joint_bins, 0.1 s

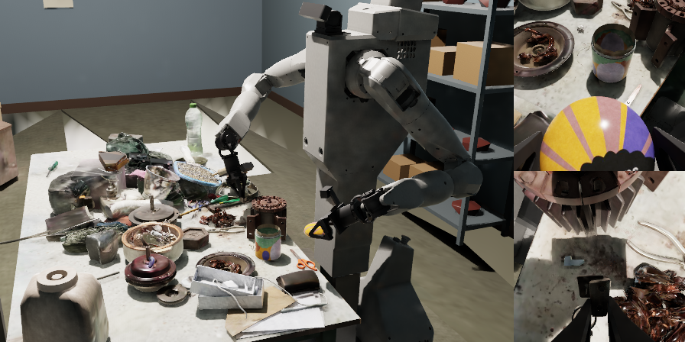R joints -34 -65 69 118 -5 -21 57, 352 -162 104, -15 45 -88, 95 31 -1, 13. L joints -43 10 33 -130 -6 15 76, 260 311 162, 50 -65 -57, -78 -62 1, 87. Camera 967 1698 912, -32 -88 -34, -94 34 0

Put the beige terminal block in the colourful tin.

131 129 124 127 129 128 129 11 128 128 128 128 128 128 128 130
